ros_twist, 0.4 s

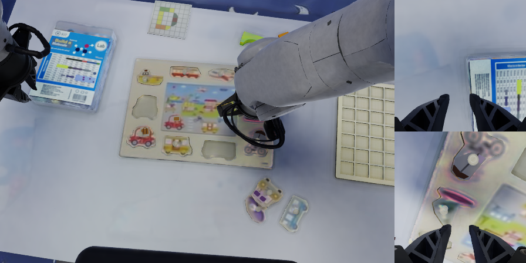R 414 -88 53, 27 -1 -96, -41 91 -12, 24. L 379 333 104, 0 0 -100, 98 -18 0, 24. Camera 81 -4 794, 33 2 -94, 7 -100 0

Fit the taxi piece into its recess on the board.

right_twist: {linear: {x: -0.218, y: -0.043, z: -0.013}, angular: {x: -0.03, y: 0.37, z: 0.82}}
right_gripper: {position: 0.024}
left_twist: {linear: {x: 0.000, y: 0.000, z: 0.000}, angular: {x: 0.00, y: 0.00, z: 0.00}}
left_gripper: {position: 0.024}
